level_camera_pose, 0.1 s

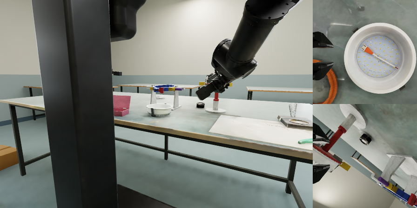R 290 47 808, 7 23 97, -56 -80 23, 39. L -368 132 1122, 0 100 -2, -25 -2 -97, 26. Camera 212, 0 18 98, 100 0 0
R573512452507523597444420523039 L408533530500600498475498403026

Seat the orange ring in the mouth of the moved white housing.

R572511451502525597452415523040 L399534529500600499466499406026
